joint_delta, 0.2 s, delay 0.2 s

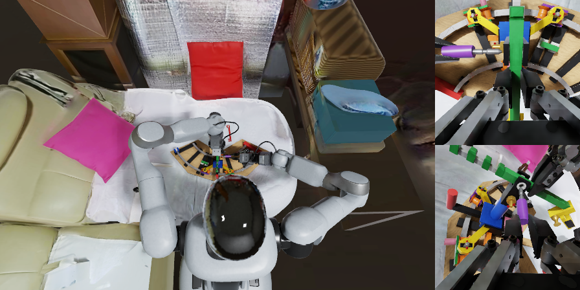R joints -5 34 -64 91 23 20 -18, 476 -45 215, 29 85 -44, 87 -5 49, 12. L joints -37 -76 95 -78 3 -34 52, 506 26 211, -1 -4 -100, 6 100 -4, 13. Camera -80 34 1396, 47 -1 -88, -2 -100 -1

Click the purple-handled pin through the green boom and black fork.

R500505500500500494504488 L500500500500500500500487
